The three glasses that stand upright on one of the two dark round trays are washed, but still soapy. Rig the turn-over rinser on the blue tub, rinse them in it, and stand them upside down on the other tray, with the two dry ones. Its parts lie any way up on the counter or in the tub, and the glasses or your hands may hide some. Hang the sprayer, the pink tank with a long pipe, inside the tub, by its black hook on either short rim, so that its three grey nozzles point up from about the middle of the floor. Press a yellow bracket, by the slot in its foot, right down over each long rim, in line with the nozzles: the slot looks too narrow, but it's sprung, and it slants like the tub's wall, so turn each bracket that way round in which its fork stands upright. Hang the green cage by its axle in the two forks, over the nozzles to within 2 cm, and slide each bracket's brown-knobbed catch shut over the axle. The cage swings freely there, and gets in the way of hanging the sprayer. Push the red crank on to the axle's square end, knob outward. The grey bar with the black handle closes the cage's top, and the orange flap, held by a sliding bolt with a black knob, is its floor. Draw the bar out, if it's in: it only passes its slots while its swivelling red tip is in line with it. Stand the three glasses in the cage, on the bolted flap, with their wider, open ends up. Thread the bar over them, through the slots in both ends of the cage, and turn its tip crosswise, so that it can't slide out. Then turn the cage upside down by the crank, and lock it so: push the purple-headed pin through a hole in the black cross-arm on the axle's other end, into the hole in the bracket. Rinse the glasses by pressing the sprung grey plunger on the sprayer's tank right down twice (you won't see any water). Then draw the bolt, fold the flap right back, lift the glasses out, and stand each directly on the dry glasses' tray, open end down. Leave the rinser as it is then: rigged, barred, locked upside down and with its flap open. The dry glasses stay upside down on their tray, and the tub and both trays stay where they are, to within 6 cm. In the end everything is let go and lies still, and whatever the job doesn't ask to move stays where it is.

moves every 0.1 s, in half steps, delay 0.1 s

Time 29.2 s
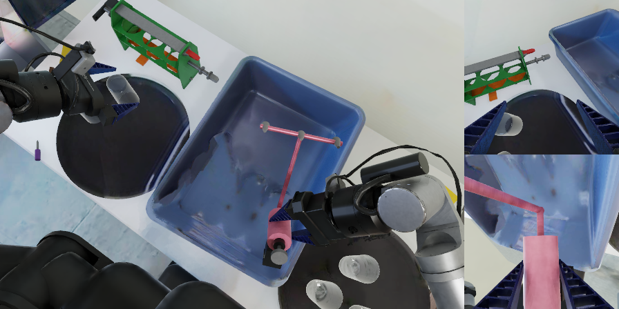C574 R519690261434574491555541427049e583638207 L442672340567559545555501417103e365636252

R385552493431526528490e440580560
R398542490436520522490e442568547
R414532489447516516490e448554534
R435522490460510511490e460540522
R461512493478504506490e475524513
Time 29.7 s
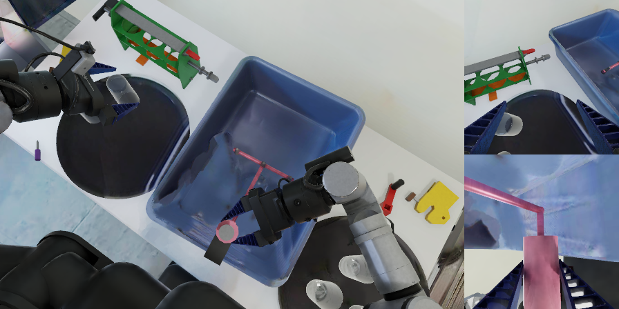C574 R496699259419552473535506407049e571654219 L442672340567559545555501417103e365636252

R485504495492502502490e490510504
R498500497
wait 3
R500502500
R500508500
R501510502500498500490
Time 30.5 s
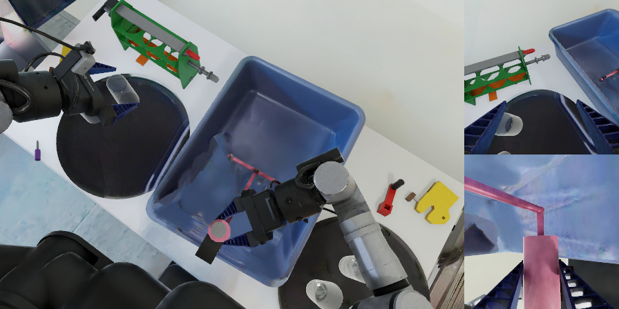C574 R493701259418549471533501406049e568657220 L442672340567559545555501417103e365636252

R500510500
R500510500
R500510500499498498490
R500512500
R500510500502496499490
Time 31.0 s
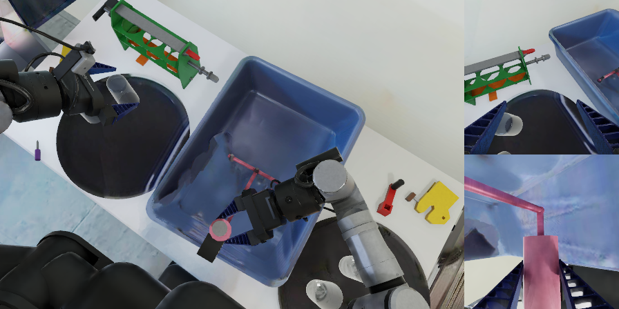C574 R493703259418549470534500406049e567657221 L442672340567559545555501417103e365636252

R500510500
R498510501
R500510500
R500510500
R500512500
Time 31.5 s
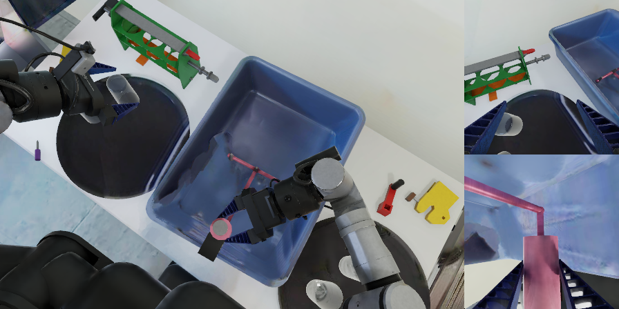C574 R494705260419550470535501406049e565658222 L442672340567559545555501417103e365636252

R499512498
R500512500
R500512500
R500510500
R500510500
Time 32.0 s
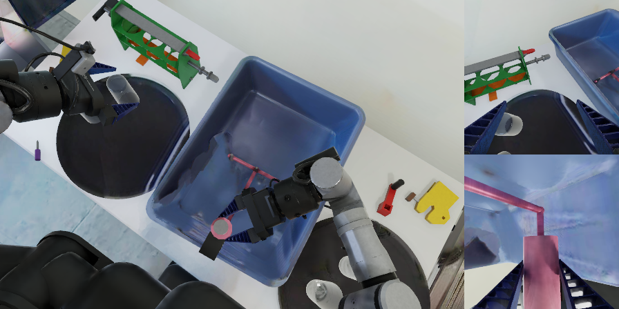C574 R494708260419550470536501407049e564659223 L442672340567559545555501417103e365636252

R499508498
R499508498
R500510500e497492507
R500510500e495492508
R503512501
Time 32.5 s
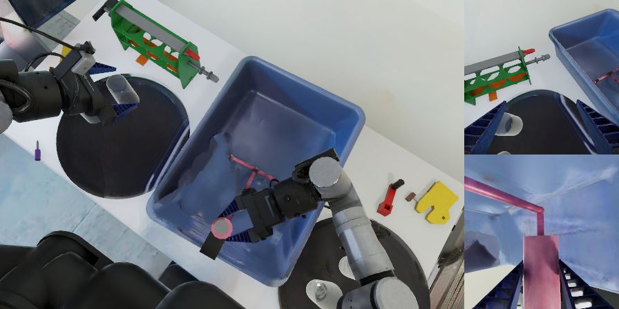C574 R494710261419550470536501407049e563659224 L442672340567559545555501417103e365636252

R500510500
R499510498
R499510498
R500510500
R500512500
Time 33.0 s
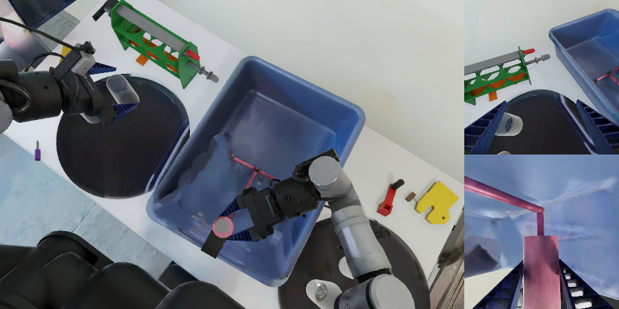C574 R494712261418549469536501407049e562659225 L442672340567559545555501417103e365636252

R500510500
R500500500500500500490
hold
hold
hold
R500502500500500500523
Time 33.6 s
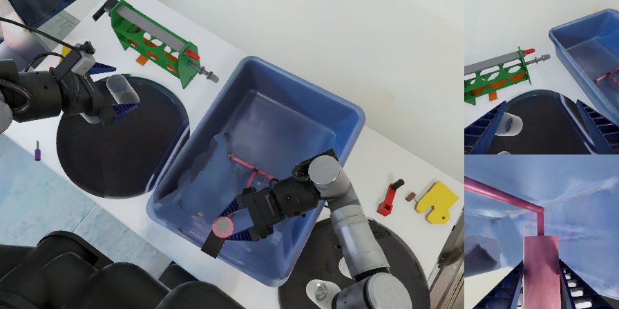C574 R494712261418549469536501407049e561659225 L442672340567559545555501417103e365636252

R500502500500500500523
R500502500500500500518
hold
hold
hold
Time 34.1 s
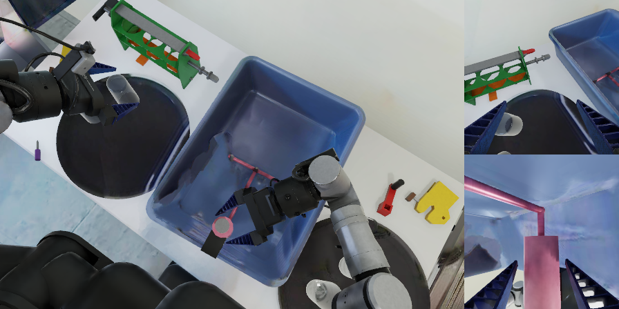C574 R494712261418549469536501407070e561659225 L442672340567559545555501417103e365636252

hold
R520488506
R542476514
R543470521
R535474516
R520464509
R509452506
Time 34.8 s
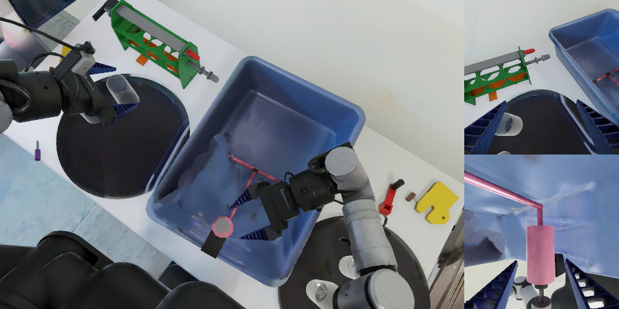C574 R503706264418549469536501407070e561655227 L442672340567559545555501417103e365636252

R504424502500500500520
R501402502500500500520
R500412500503498501520e532442495
R499432498503498501511e522448498
R505472497501498497505
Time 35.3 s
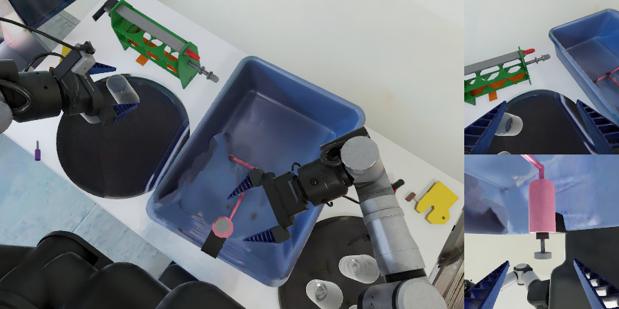C574 R503686265418548469535501406097e568645226 L442672340567559545555501417103e365636252

R502492499
hold
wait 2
R525506503505498490500e506482499
R594518513522494468500e521442492
R683516524540490443500e534398479
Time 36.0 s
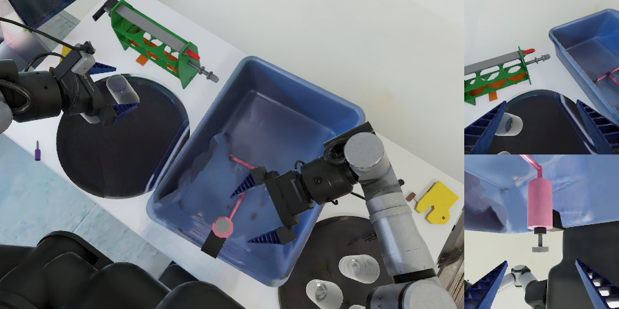C574 R508686265422555470538503408100e570638225 L442672340567559545555501417103e365636252

R746488523547486427500e535370465
R760448512542486427500e529368452
R726424498532490441500e518390449
R645438491519496462500e509430462
R557474493507500484500e505472481
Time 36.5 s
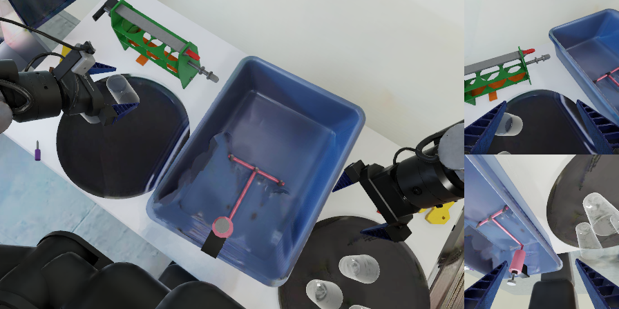C574 R568675268470595492553509416100e576611216 L442672340567559545555501417103e365636252

R510496496
hold
hold
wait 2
R510506501501502497500e502502499
R530526507505504492500e507510496
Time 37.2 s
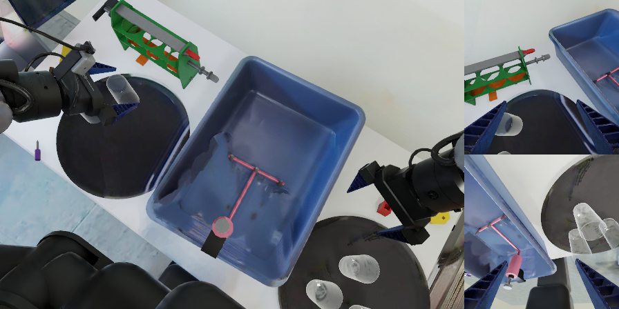C574 R570675268473596492553508416100e577609214 L442672340567559545555501417103e365636252

R555552513509506488500e514520489
R579574515514506480500e520526483
R600586514517504473500e525532475
R616592509516502469500e526538473
R624594507518500468500e526540470
